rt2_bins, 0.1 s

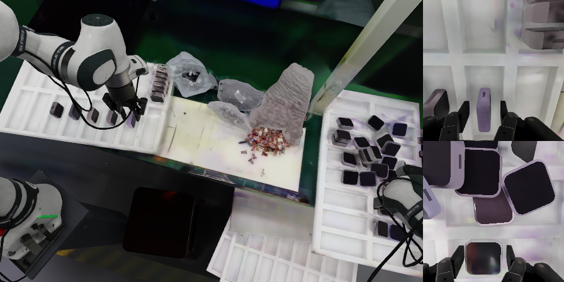R 623 -494 17, 3 1 -100, 37 -93 0, 60. L 392 346 45, -22 -11 -97, 45 -89 0, 46. Camera 245 -95 853, 27 20 -94, 58 -81 0

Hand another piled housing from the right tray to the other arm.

0 128 128 128 129 128 127 195 128 128 128 128 128 128 124
